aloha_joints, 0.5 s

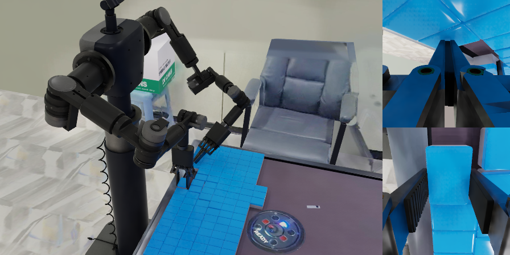R joints -17 78 -3 -92 74 84 -10, 350 -146 33, -1 0 -100, 100 4 -1, 35. L joints -121 -84 142 -82 -77 82 -105, 355 8 45, -45 -65 -61, 82 -57 1, 0. Camera 872 -1473 1293, -28 78 -56, 94 34 0
[-2.108, -1.474, 2.484, -1.427, -1.348, 1.428, -1.839, 0.00, -0.292, 1.364, -0.060, -1.611, 1.284, 1.464, -0.182, 0.47]

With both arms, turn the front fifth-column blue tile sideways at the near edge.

[-2.112, -1.489, 2.489, -1.420, -1.345, 1.424, -1.844, 0.00, -0.300, 1.361, -0.066, -1.597, 1.275, 1.454, -0.202, 0.44]
